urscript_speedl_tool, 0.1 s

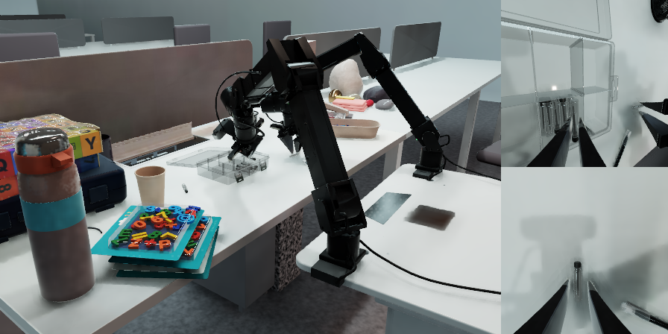R 146 447 1323, 13 98 17, 76 1 -65, 22. L -4 416 1192, 8 84 53, 56 -48 68, 8. Camera 465, 0 36 93, 100 0 0

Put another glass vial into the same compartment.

speedl(in_tool([0.000, -0.004, -0.001, -0.04, 0.01, 0.01]), a=5) # right
rq_move(215) # right
speedl(in_tool([0.000, 0.000, 0.000, 0.03, -0.03, -0.01]), a=5) # left
rq_move(187) # left
